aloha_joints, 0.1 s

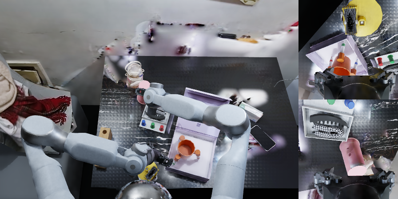R joints 23 78 -84 73 -35 6 -45, 688 7 150, 58 13 -81, 1 99 17, 99. L joints -15 -56 77 -129 59 -15 58, 346 -81 175, 37 -45 -82, 67 73 -10, 101. Camera -31 -5 1344, 49 0 -87, 3 -100 1
[-0.253, -0.980, 1.338, -2.248, 1.038, -0.258, 1.004, 0.99, 0.409, 1.353, -1.467, 1.269, -0.614, 0.111, -0.788, 0.97]

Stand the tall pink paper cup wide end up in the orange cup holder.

[-0.253, -0.980, 1.338, -2.249, 1.038, -0.259, 1.005, 1.00, 0.372, 1.356, -1.493, 1.313, -0.772, 0.056, -0.778, 0.99]
